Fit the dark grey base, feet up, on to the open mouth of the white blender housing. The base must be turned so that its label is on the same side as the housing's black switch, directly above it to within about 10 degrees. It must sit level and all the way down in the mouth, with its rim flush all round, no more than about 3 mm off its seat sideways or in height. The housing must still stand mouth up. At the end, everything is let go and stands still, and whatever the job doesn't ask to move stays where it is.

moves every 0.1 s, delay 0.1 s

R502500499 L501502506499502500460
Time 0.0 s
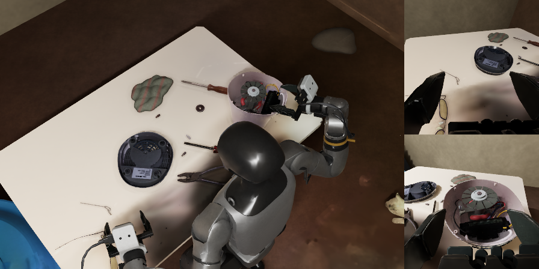C558 R554758442415529544547504588082e593776396 L451761351468526591594496534082e496774299

R504500498 L503504511499504500460
R506499498500501500500 L504506515498506499466
R507498498 L505507517497506499485
R505499498e507495488 L504505512498505500495
R504499499e507495487 L505505512498505500500
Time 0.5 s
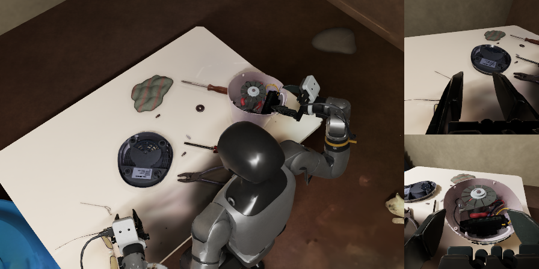C558 R556758442416530545549505587082e594776394 L451763356474528592596496529035e493775300

R502497497501500501500 L505505514498505500500
R502496498 L504505517497506500500
R503498498 L505505517497507499500
R503498498 L506506517497507499500
R504498498 L506507517498507499500
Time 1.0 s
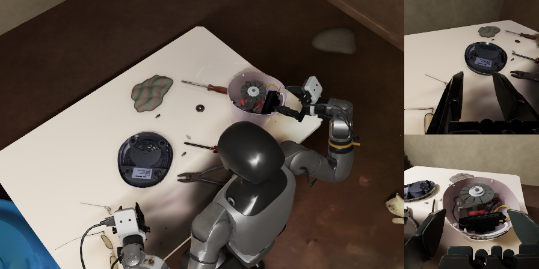C558 R557758441416529546549505587082e595774391 L453765362481531593598496521035e490774301

R504498498501501500500 L506507517498507499500
R503499498e504496491 L505505514498506500500
R503499498e504496491 L504504514498505501500
R502498497 L505504515498505501500
R502497498 L505505517498506501500
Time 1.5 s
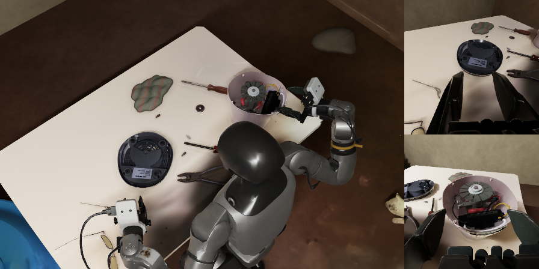C558 R558758440416529547550504587082e596774389 L454768368488534593599496514035e486774303

R503498497 L506506517498507500500e491494502
R504498497500501500500 L506505517498507500500e491493502
R504498497 L505504517499507500500
R504498497 L505504517499507500500
R503499498 L504503514499506500500
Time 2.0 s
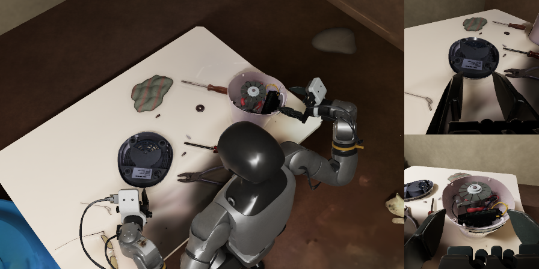C558 R560758440417529548551504586082e597773387 L456770375498537593600495504035e482772304

R503499498 L504504513498505501500
R503498498e503496491 L503504514498505501500
R504499498500501500500e503495490 L504504516498506501500
R503498497 L504505516499506501500
R503498498 L504505516499506501500
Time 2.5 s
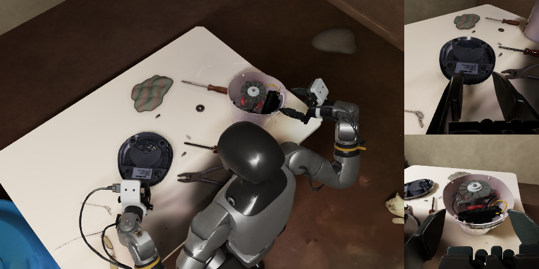C558 R561758439417529548551505586082e598772385 L458773381506540591600495496035e477771307

R504498498501501500500 L503505516499506501500
R504498498 L503504517498506502500
R503498497 L503504513498505501500
R503498497 L503503513498505501500
R504498497 L503503514499505501500
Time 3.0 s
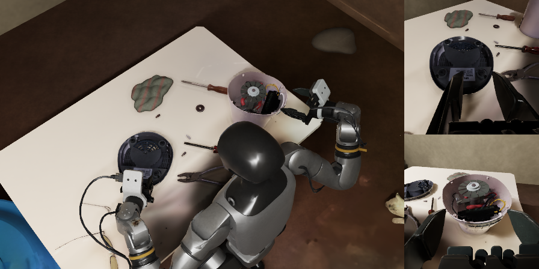C558 R562758439418529549552505585082e598772384 L460776388513543589599495488035e472770311

R504498498 L503503516499506502500
R505498498501501500500 L503504516499506502500
R505498498e502495491 L503504516498506502500
R505498498e503494490 L503504516499506502500
R503498498500501500500 L503505516498506502500
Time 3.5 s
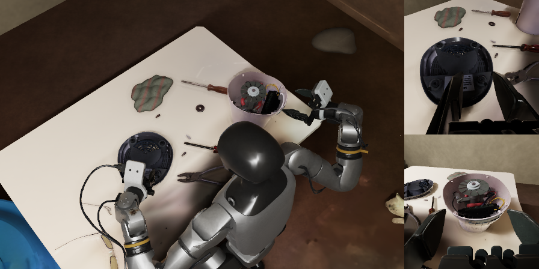C558 R564758438418530549552504585082e598771382 L462778394521546586598496479035e467768316

R502498498 L502503513499504502500
R502499498 L503503513499505501500
R503498497 L503502514499505502500
R504498497 L503502517499506502500
R505498497 L504503516499506502500
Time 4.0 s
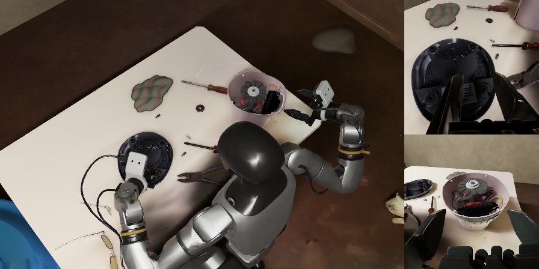C558 R565758438418529550553505585082e598770381 L463780401526549583596496472035e464768322

R504498498501501500500 L504504516499506502500
R505498498 L504503516499506502500
R505498498e502494491 L504502517499507502500
R505498498e502493490 L502501513500505502500
R503498498 L502500513500505502500
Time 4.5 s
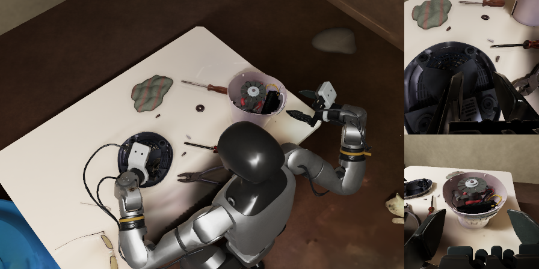C558 R566758437419530550554504584082e599769379 L465784407533552579593496464035e461768330

R502497498501501501500 L503500515501506503500
R503498498 L503498518501507503500
R504498497 L503500517500506503500
R503498497 L502499515500506503500
R504498498 L503498514501506503500
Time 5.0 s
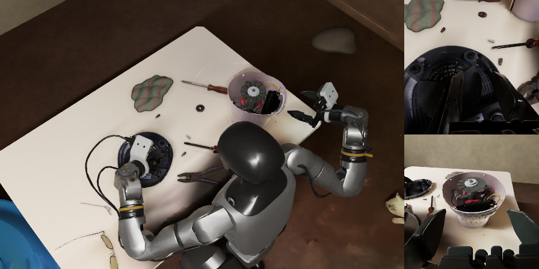C558 R567758437419529551555505584082e599768377 L466787413538555574590496457035e460769337

R504498498 L502497513501505503500
R504498498e502493492 L502496513502505502500
R504498498e502493492 L502494512502504502500
R502498498 L501494510502504502500
R502497499 L502493510502504503500
